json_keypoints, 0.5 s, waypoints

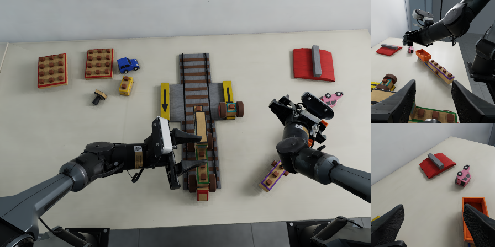R 336 -291 150, 77 -40 -49, -56 -79 -24, 89. L 200 -1 208, 15 -96 -25, -99 -15 0, 55. Camera -25 34 827, 43 -1 -90, -3 -100 0
{"right": {"points": [242.8, -242.4, 208.3, 366.4, -248.1, 163.2, 305.2, -333.6, 136.6]}, "left": {"points": [182.6, 114.3, 238.6, 163.0, -6.1, 208.3, 237.0, 5.1, 208.3]}}

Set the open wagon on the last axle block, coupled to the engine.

{"right": {"points": [220.9, -270.1, 170.7, 332.6, -305.3, 110.2, 255.4, -382.3, 110.7]}, "left": {"points": [182.8, 114.2, 238.6, 162.7, -6.3, 208.2, 237.8, 5.1, 208.2]}}
